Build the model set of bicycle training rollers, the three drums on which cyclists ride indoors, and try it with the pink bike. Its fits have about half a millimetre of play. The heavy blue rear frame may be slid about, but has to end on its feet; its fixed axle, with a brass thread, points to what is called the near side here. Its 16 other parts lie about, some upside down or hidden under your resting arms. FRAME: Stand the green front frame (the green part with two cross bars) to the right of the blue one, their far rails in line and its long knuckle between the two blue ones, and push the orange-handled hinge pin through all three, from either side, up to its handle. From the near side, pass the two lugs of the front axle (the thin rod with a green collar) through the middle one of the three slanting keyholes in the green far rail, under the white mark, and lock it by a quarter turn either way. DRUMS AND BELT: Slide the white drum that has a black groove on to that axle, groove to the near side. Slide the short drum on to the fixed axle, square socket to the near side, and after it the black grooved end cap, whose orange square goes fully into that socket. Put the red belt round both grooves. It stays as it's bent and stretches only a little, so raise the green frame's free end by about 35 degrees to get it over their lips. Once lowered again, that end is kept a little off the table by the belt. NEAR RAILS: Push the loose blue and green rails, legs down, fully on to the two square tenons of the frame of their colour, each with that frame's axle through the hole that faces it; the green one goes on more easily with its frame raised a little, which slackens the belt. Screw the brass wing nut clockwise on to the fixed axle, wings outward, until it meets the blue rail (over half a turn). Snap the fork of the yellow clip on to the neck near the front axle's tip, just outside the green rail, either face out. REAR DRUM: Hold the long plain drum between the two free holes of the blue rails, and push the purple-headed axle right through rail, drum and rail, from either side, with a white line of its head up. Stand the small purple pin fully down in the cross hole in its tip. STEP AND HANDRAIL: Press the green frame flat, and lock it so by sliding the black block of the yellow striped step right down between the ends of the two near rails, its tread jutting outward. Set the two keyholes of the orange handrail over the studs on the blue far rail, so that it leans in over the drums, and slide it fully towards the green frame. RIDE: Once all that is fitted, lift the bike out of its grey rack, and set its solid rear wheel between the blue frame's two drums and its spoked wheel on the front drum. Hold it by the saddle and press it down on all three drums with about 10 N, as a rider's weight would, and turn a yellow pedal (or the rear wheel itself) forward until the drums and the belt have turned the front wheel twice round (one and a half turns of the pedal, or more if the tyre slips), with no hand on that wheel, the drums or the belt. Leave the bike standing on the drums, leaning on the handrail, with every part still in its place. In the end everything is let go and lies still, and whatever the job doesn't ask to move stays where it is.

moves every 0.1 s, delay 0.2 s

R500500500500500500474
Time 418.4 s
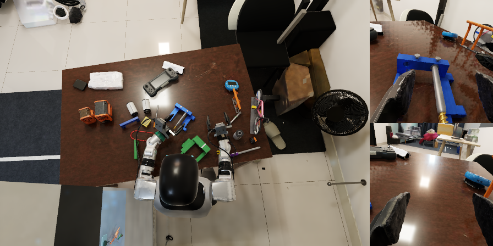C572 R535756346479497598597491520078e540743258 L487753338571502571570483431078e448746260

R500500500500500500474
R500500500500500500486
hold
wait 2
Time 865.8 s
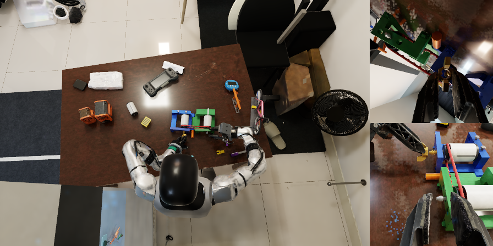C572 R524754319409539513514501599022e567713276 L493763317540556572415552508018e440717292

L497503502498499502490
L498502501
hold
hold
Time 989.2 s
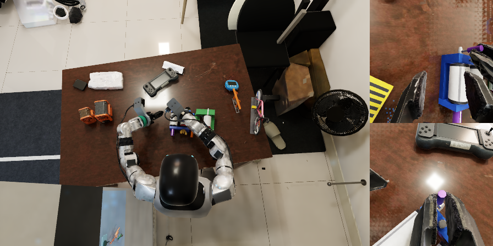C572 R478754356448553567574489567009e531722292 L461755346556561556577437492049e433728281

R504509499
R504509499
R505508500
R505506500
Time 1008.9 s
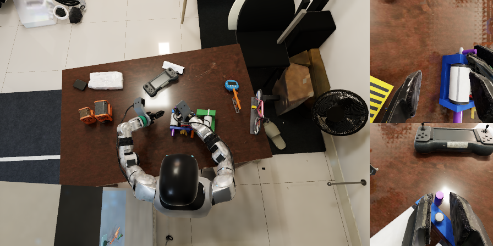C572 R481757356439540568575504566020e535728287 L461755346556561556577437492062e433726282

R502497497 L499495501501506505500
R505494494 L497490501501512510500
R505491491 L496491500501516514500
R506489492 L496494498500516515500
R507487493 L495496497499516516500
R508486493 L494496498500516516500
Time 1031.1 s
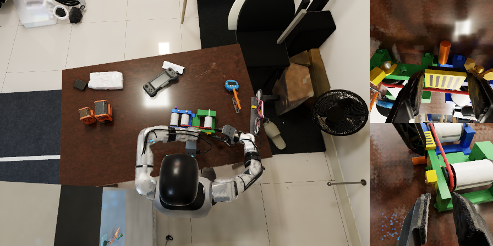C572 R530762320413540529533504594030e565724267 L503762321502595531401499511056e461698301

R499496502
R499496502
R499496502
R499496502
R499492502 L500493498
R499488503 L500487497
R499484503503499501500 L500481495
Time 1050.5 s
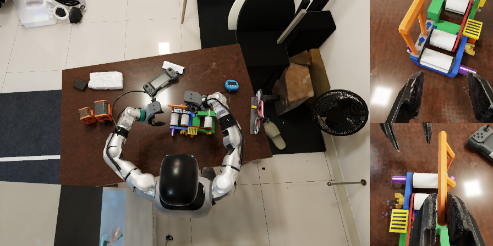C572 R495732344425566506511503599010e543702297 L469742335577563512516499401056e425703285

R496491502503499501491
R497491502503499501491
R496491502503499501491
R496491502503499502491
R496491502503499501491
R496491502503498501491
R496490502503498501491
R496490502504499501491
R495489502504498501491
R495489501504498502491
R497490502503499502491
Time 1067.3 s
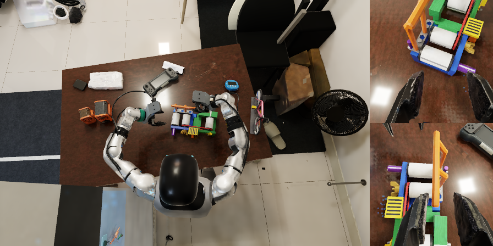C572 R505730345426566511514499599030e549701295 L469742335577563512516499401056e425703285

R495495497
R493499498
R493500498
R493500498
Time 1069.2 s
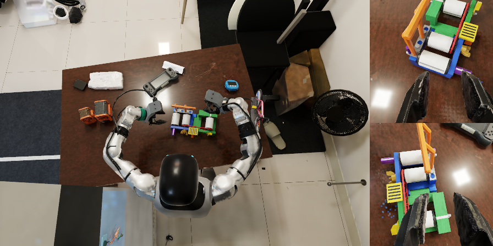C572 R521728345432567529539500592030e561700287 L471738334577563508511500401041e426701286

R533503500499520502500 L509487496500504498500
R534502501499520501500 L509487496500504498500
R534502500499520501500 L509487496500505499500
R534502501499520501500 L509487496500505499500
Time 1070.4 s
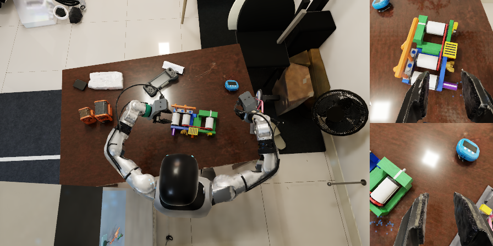C572 R561731345470569566591501541030e573699271 L480726330580560496495499400041e428697288

R543506499498522501500 L509488496500504499500
R540505499498521501500 L508488497500504498500
R536506498498519500500 L507490497500503498500
R528505498498515500500 L506491498500503499500
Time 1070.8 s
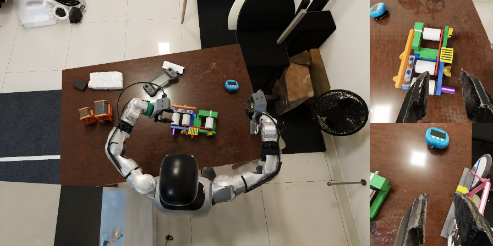C572 R575731345487570570599502516030e573699270 L482722329580560492491500400041e430695289

R516505499499509501500 L504493499
R514506498499508501500 L504494499
R513505499499507501500 L503495499500501499500
R513507498498507501500 L504495499
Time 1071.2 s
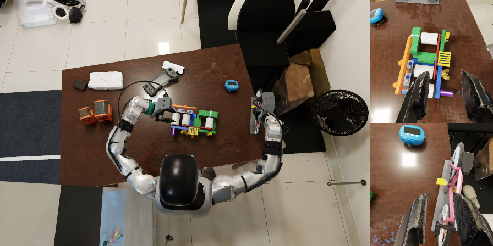C572 R583731345498570571600501502030e573699270 L483720329580559491489500401041e430694290

R512507498498506500500 L504495499
R511507498498506500500 L504495499
R510507498498506500500 L504495499500502499500
R510507498498506500500 L504495499
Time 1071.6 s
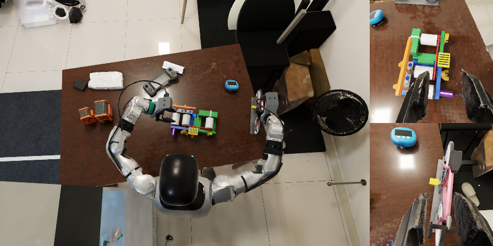C572 R586732345501570571600502496030e573699271 L484719328580559490488500401041e431694290

R510506498498505500500 L503495499
R506505499499503500500 L502496499
R504505498 L502497499
R502506498 L501498500
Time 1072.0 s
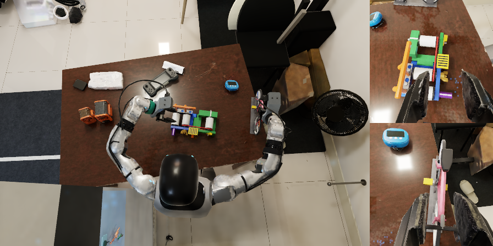C572 R589732344505570571600503490030e572699271 L485718328580559489487499401041e431694291

R501506498 L501498500
R501506498 L501498500
R501506498 L502498500
R501506498 L501498500
R501506498 L501498500
R501507498 L502498500
R501507498 L502498500
R501506498 L501498500
R501506498 L501498500
R501506498 L502498500
R501506498 L501498500
R501506498 L501498500
R503513499498502500500 L502498500
R504518500498502500500 L501498500
R506520501498503499500 L501498500
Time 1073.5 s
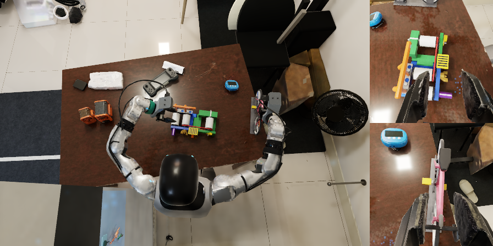C572 R589733344505571571599503490030e572700271 L485718328580559489487499401041e431694291

R506520500498503499500 L501498500
R505515499498502499500 L501498500
R504513500 L501498500
R503513501 L501498500
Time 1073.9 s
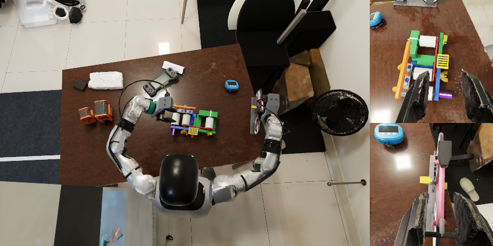C572 R590739345507572570599503487030e572702273 L485718328580559489486499401041e431694291

R502511501 L501498500
R501509501
R501509501
R500509501
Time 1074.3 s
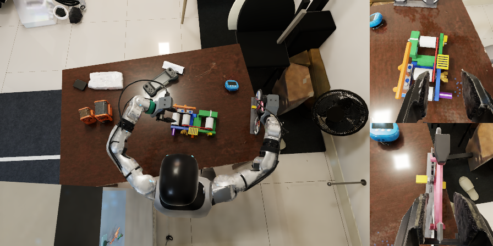C572 R591741345508572569599502487030e571704273 L485718328580559489486500401041e431693291

R501508501
R500507502
R501508502
R500506502
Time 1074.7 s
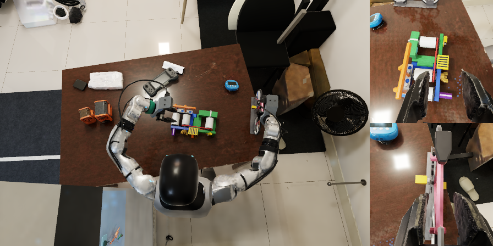C572 R591744346508572569599502486030e570705274 L485718328580559489486500401041e431693291

R501505501
R500503500
R500503500
R499503500
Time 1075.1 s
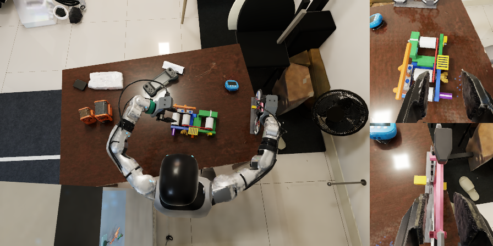C572 R591745347508572569599502486030e570705275 L485718328580558489486500401041e431693291

R499503500
R499502500
R499502499
R499502499
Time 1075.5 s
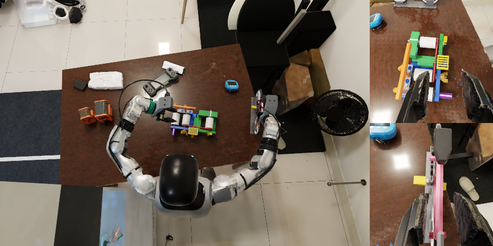C572 R591745347508572569599502486030e570705275 L485718328580558489486500401041e431693291

R499502499
R500503499
R500503499
R500503499
R500503499
R499502499
R500503499
R499501499
R498500499
R498499499
R498498499
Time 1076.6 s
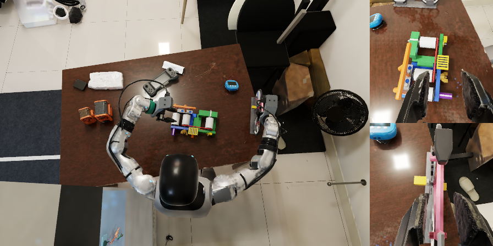C572 R591745347507572569599502487030e570705275 L485718328580558489486500401041e431693291

hold
hold
hold
hold
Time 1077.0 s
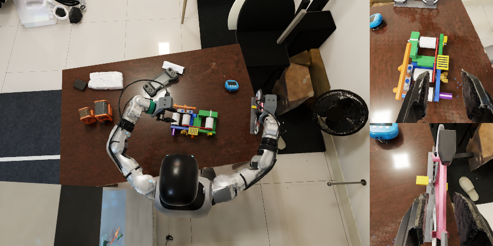C572 R590744347508572569599502487030e570705275 L485718328580558489486500401041e431693291

hold
hold
hold
R501501499500500500470
R501501499500500500470
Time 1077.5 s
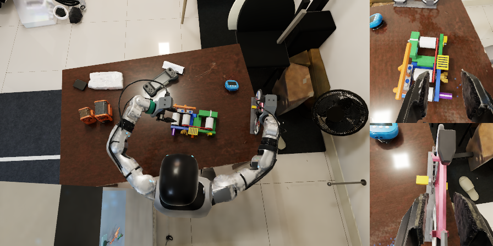C572 R590744347508572569599502487030e570705275 L485718328580558489486500401041e431693291

R500500500500500500484
R500500501500500500493
R500500501500500500493
R500500500500500500493
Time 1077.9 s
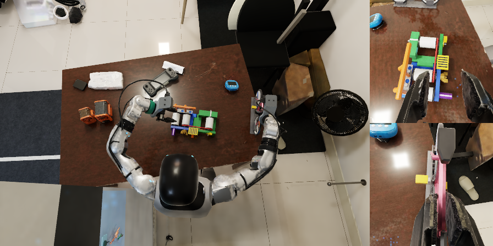C572 R591744346508572569599502487008e570705275 L485718328580558489486500401041e431693291

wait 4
R500498502
R500496502501500500493
R500496502
R500496503
R500496503
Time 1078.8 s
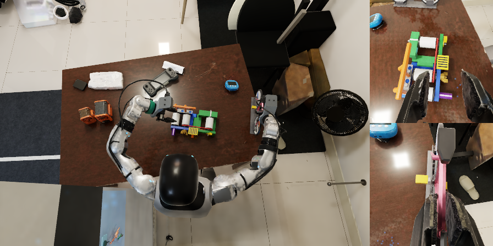C572 R590744346508573568599502487008e570705275 L485718328580558489486500401041e431693291

R500496503
R500496503
R500496503
R499496503
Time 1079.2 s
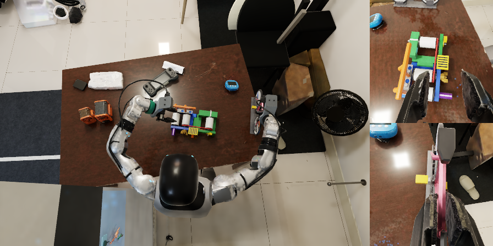C572 R591744346508573568599502486008e570705275 L485718328580558489486500401041e431693291

R500496503
R499496503
R499496503
R499496503
R500496503
R500496503
R499496503
R500496503
R499496503 Le501494499
R499496503 Le501494499
R499496503 L500503500
R500495503 L499504500
R500495503 L499502500
R500496503 L499502500
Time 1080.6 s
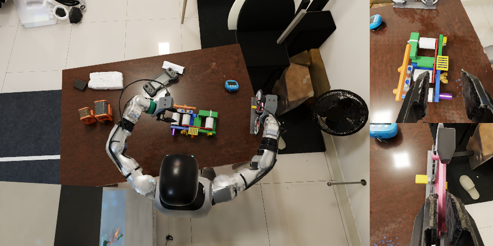C572 R591744346508573568599502486008e570705275 L485717328580558488485500401041e431692290

R500495503 L499502500
R500495503 L499502500
R500495503502499499493 L499502500
R500495503
R500495503
R500495503
R500495503
R500496503
R500496503
R500496503
R500496503
R500496503
R500496503
R500496502
R500496502
R500496502
R500496502
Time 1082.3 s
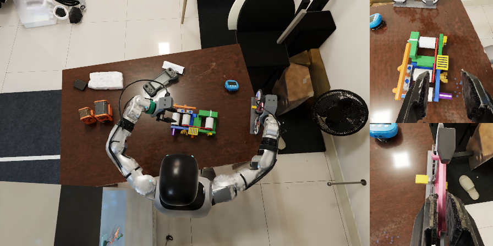C572 R590744346508573568599502487008e570705275 L485718328580558488486500401041e431692290

R500496502
R501493503504500500493
R501489504506500499493
R500485504507500499493
R501481505508501500493
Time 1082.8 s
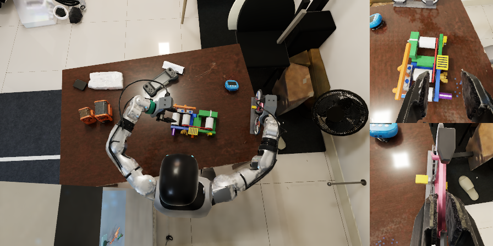C572 R590744346508572569599501488008e570705274 L485718328580558488486500401041e431692290

R501477506508501500493
R501473507507501500493
R501470507507500500493
R501470506506500500493
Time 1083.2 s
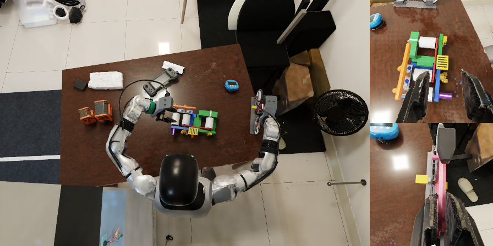C572 R590743346508570571599501487008e571705273 L485718328580558488486500401041e431692290

R500468507506500500493
R500466507505500500493
R500466506505500500493
R502468505504500500493
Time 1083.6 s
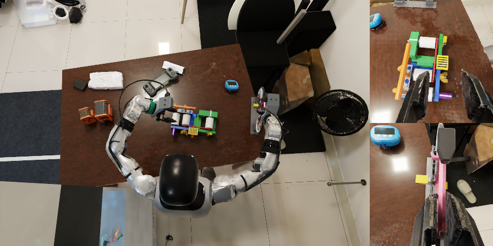C572 R590736346509569572599501487008e572702273 L485718328580558488486500401041e431692290

R502478503503500500493
R502486503503501500493
R503490502504501499493
R502489503504500499493
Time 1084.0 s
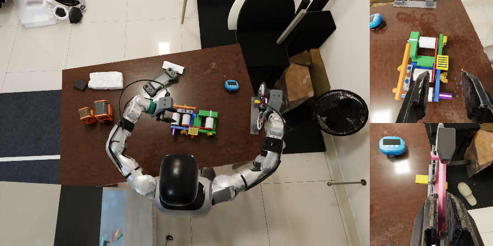C572 R590730347508569572599502488008e571699274 L485718328580558488486500401041e431692290

R501488504504500499493
R500486506505500500493
R501486506505500500493
R500486505505500500493
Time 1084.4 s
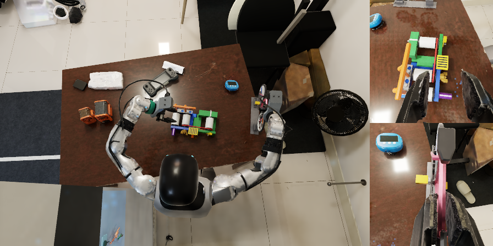C572 R591731346509569571599501487008e571699273 L485718328580558488486500401041e431692290

R501487505505500500493
R500487505505500500493
R501487505505500500493
R501487505505500500493
R501487505505500500493
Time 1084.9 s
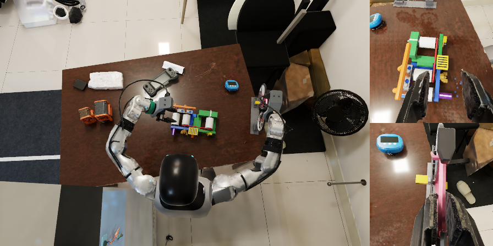C572 R591731346509569572599501487008e572699272 L485718328580558488486500401041e431692290

R489483499504493500493
R478479493503487499493
R467478488501481500493
R461480487500479501493
R462481487500479501493
R465481486500480500493
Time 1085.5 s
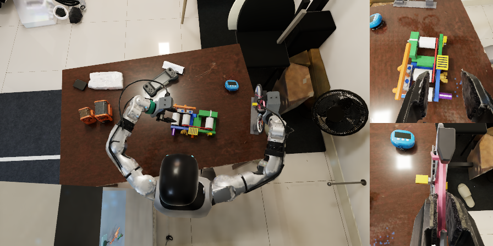C572 R582726342496570571600500505008e574696268 L485718328580558488486500401041e431692290

R466481486500481501493
R465482485500481501493
R465482485499481501493
R465482485499481501493
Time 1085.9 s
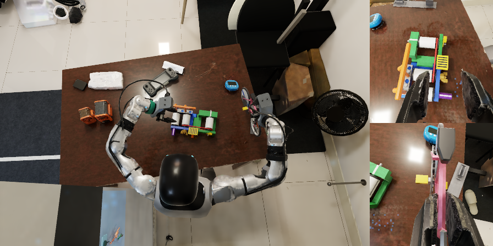C572 R571721336481572567596499528008e575692264 L485718328580558488486500401041e431692290

R467482485499481501493
R469484484499481500493
R470485484499482500493
R470485484499482499493
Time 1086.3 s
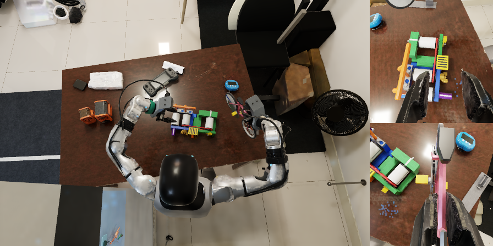C572 R558716330464574557586502552008e574688262 L485718328580558488486500401041e431692290

R469486484498482500493
R470488484497482500493
R472491486497483500493
R471494487497483500493
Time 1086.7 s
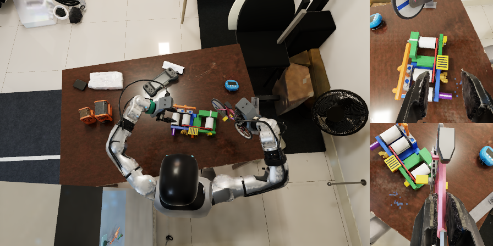C572 R548711325454574548573501569008e574686262 L485718328580558488486500401041e431692290

R470498490497483500493
R469501493497483500493
R469507499497483500493
R469511502498483501493
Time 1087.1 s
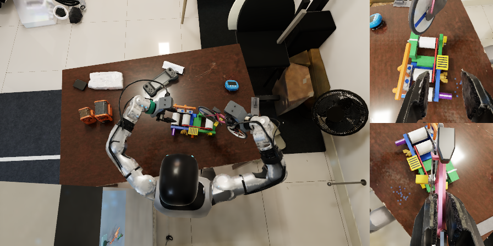C572 R536708321445576535554501584008e573687266 L485718328580558488486500401041e431692290

R470516508499484501493
R472517512500485502493
R473519517501487502493
R475520518502488502493
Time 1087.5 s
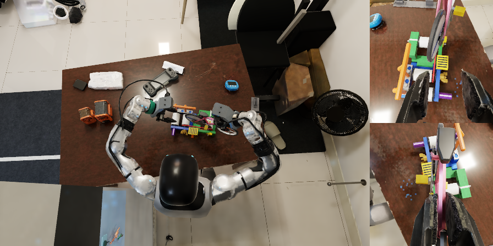C572 R524714321438576518531503595008e570691276 L485718328580558488486500401041e431692290

R476518518502490502493
R479514516501491502493
R486507512501495501493
R488504511501497501493
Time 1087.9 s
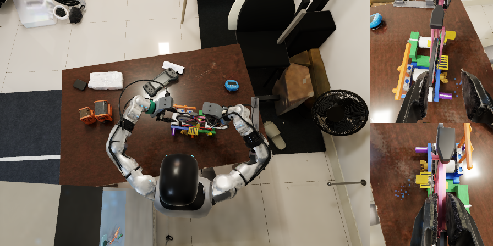C572 R516721326435575511519501598008e566696282 L485718328580558488486500401041e431692290

R488502511
R488501509
R490499509
R490499508500500502493
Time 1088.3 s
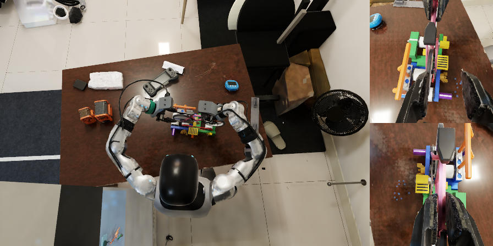C572 R513724330435576509514500599008e562698286 L485718328580558488486500401041e431692290

R489498508
R492497505e494494505
R492496505e494493505
R490497505
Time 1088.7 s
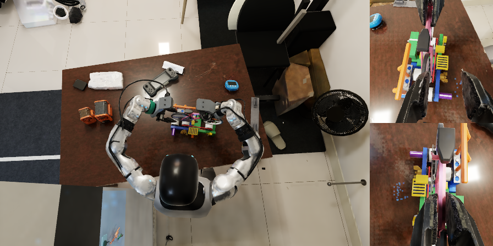C572 R511725332435576509514500599008e560698288 L485718328580558488486500401041e431692290

R488497506
R489497505
R492495504
R494495503
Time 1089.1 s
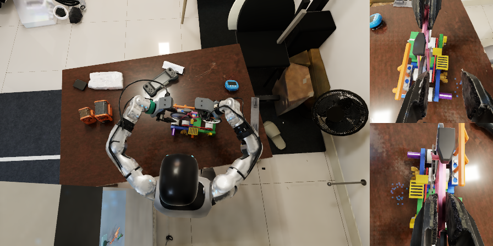C572 R510726334435576508514501599008e559697289 L485718328580558488486500401041e431692290

R494494502
R494494501
R493494501
R493495501
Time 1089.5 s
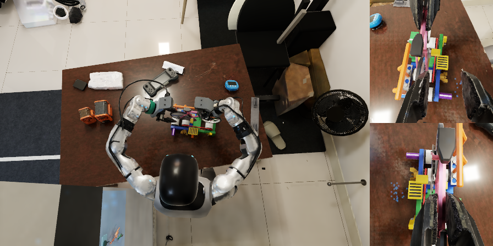C572 R510726334435575509514501599008e558697290 L485718328580558488486500401041e431692290

R494495501
R494494501
R494494501
R494495501
R494494501
R494494501
R494495501
R494495501
R494495501
R494498502
R494501503
R495503503499500501493
R497505504
R498506502
R498505501
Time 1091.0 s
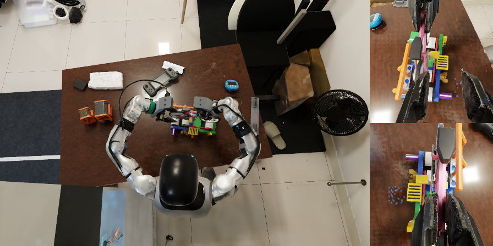C572 R509727335435575508514501599008e557698290 L485718328580558488486500401041e431692290

R497505500
R497505500
R498504500
R498504500
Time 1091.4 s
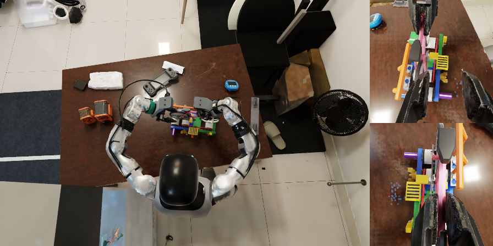C572 R509729336435575508514501599008e557699291 L485718328580558488486500401041e431692290

R498503500
R499502500499500500493
R499502500
R499502499
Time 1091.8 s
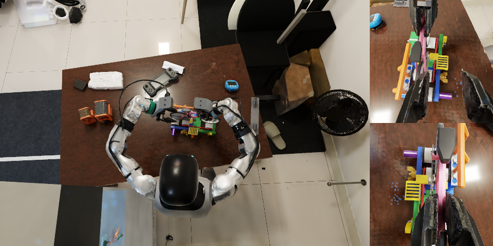C572 R509730336435576508514501599008e557699290 L485718328580558488486500401041e431692290

R498502499
R499503499498501500493
R500504499
R500505498
